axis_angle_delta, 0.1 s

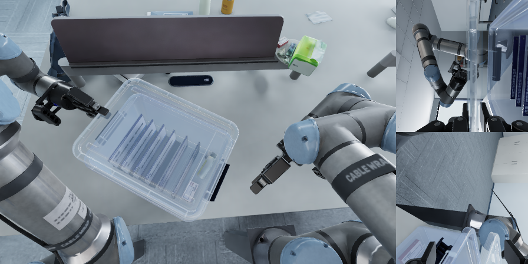R 181 -200 239, -54 70 -47, -29 37 88, 79. L 420 198 236, -49 -87 4, -2 -3 -100, 16. Camera 107 -30 757, 41 -7 -91, -7 -100 4

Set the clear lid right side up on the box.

right position: 0.0 0.0 0.0; rotation: 0.60 -0.23 -0.77 0.1; gripper: 8.0
left position: 0.1 0.2 0.1; rotation: -0.49 -0.41 0.77 0.2; gripper: 0.0
